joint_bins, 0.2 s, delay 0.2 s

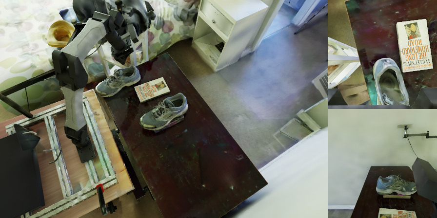R joints 41 122 120 -76 17 50, 334 271 166, 34 -8 -94, -18 -98 2, 39. Camera 234 -416 932, 20 40 -90, 90 -44 0

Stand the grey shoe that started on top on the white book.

128 128 107 149 129 129 141
